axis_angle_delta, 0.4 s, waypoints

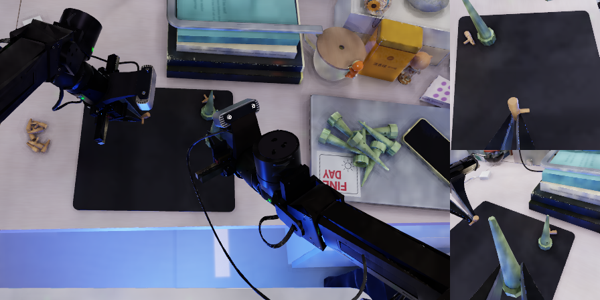R 334 -67 116, 71 51 -49, 53 -84 -11, 17. L 382 78 76, -6 -60 -79, -100 7 2, 4. Camera 1 4 849, 38 -11 -92, -1 -99 11

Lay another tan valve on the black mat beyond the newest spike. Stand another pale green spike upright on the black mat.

right position: 0.3 1.1 -4.8; rotation: 0.10 -0.97 0.23 5.7; gripper: 0.2
left position: 0.6 -3.2 -0.7; rotation: -0.74 -0.16 -0.65 4.3; gripper: 0.0
